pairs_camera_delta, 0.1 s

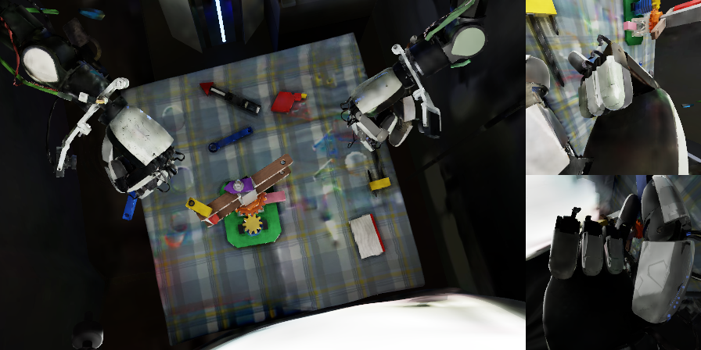R -211 23 936, -1 46 89, -91 -38 19, 10, tips 40 91 69, 40 55 75, 22 77 8, 37 76 -6, 51 75 -20. L 224 -62 1079, 7 44 90, -97 24 -5, 25, tips 45 -95 68, 42 -42 69, 27 -70 9, 41 -69 -5, 55 -66 -17. Camera 1104, 0 -20 -98

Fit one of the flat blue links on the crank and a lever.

R: position x=+12 y=-15 z=-14 rotation rx=+1.8 ry=-0.7 rz=+8.7 grip=-10 thumb thumb_x=+0 thumb_y=+0 thumb_z=+0 index index_x=+0 index_y=+0 index_z=+0 | L: position x=+0 y=+0 z=+0 rotation rx=+0.0 ry=-0.1 rz=-0.1 grip=+6 thumb thumb_x=+0 thumb_y=+1 thumb_z=+0 index index_x=+0 index_y=-1 index_z=+0
